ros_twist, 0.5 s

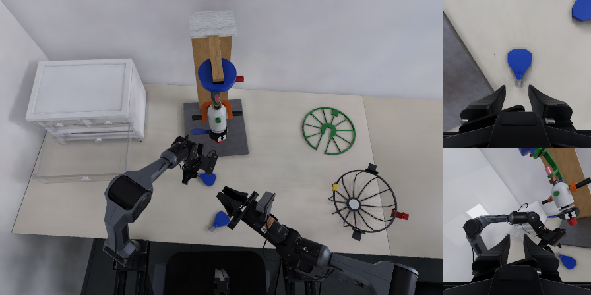R 165 -16 313, 57 82 1, 65 -45 -61, 25. L 311 95 48, -2 -10 -100, -95 30 -1, 44. Camera -6 -3 1088, 37 0 -93, 6 -100 2

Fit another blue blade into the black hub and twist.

right_twist: {linear: {x: 0.000, y: 0.000, z: 0.000}, angular: {x: 0.00, y: 0.00, z: 0.00}}
right_gripper: {position: 0.024}
left_twist: {linear: {x: -0.002, y: -0.004, z: -0.028}, angular: {x: 0.00, y: 0.00, z: 0.00}}
left_gripper: {position: 0.044}
